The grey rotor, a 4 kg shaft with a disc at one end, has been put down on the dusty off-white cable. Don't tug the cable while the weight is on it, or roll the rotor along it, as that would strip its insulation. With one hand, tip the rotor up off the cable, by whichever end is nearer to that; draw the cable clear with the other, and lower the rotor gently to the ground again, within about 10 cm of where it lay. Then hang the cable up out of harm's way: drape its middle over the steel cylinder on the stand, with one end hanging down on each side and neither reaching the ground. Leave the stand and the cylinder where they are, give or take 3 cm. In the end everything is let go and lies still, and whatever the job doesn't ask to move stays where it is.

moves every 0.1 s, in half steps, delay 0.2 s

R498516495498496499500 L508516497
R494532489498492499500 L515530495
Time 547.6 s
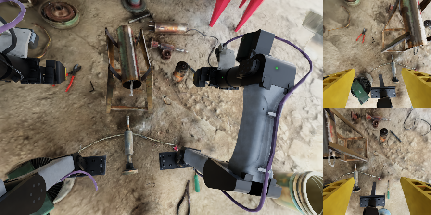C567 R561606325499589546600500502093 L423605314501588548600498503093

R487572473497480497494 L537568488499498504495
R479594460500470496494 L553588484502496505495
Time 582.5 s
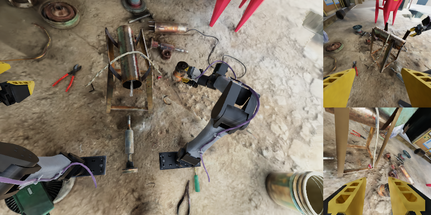C567 R557658366426543552530452583042 L405611315551546573583495445092

R485460477510492508500
R485462484508494507500
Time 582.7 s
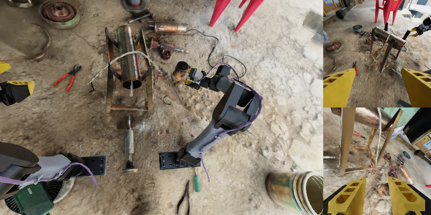C567 R558658363425543551528451583042 L405611315551546573583495445092

R487462489508494507500
R487462489508496507500
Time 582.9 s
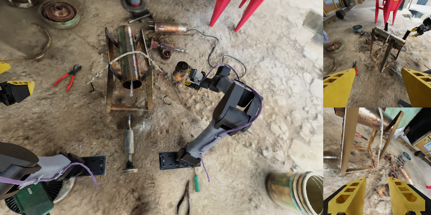C567 R558658362425542550527451583042 L405611315551546573583495445092

R487462489508496507500
R490466492507496505500
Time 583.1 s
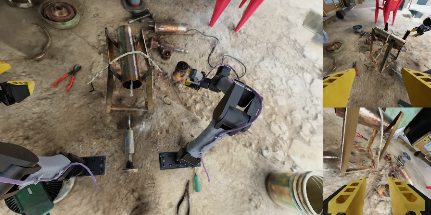C567 R557657362424542550527451583042 L405611315551546573583495445092

R493478495505498504500
R497494497
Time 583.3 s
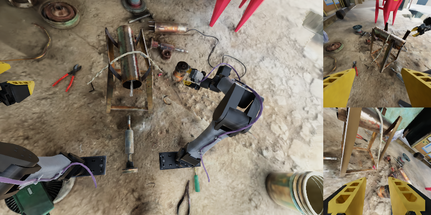C567 R557654361423540550527449582042 L405611315551546573583495445092

hold
hold
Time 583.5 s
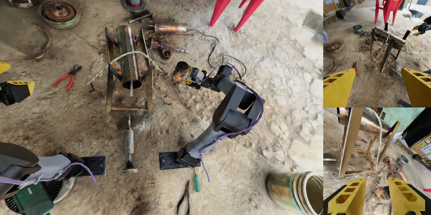C567 R556652361422538550527448581042 L405611315551546573583495445092

hold
hold
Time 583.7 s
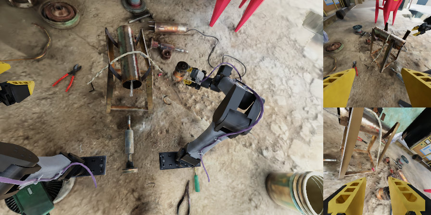C567 R556652361422538550527448581042 L405611315551546573583495445092

hold
hold
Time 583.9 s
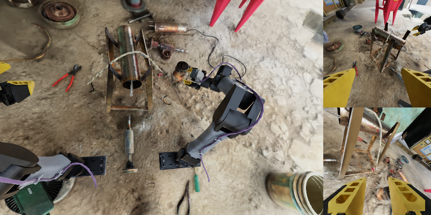C567 R556652361422538550527449581042 L405611315551546573583495445092

hold
hold
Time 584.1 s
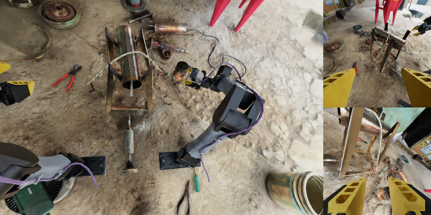C567 R556652361422538550527449581042 L405611315551546573583495445092

hold
hold
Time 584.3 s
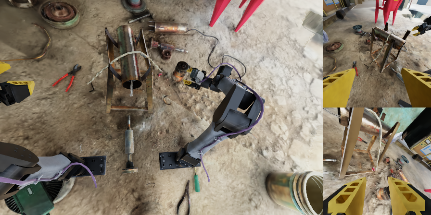C567 R556652360422538550527449581042 L405611315551546573583495445092

hold
hold
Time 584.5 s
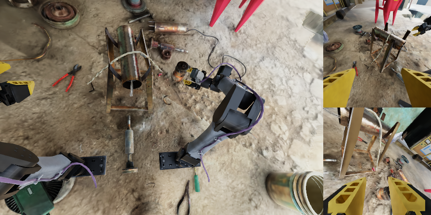C567 R556653360422538550527449581042 L405611315551546573583495445092

hold
hold
